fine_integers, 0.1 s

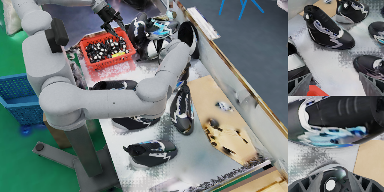R 543 2 160, 21 21 -95, 97 3 22, 29. L 364 337 243, 42 -61 -67, -83 -56 0, 57. Camera 67 -703 1146, 23 54 -81, 92 -38 0
54273,167,15997,21231,22526,4748,2942,36415,33676,24305,22706,-11993,10162,5698

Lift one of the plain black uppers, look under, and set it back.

57613,-5619,16130,23170,19916,4551,2972,36421,33663,24303,22715,-11982,10181,5762
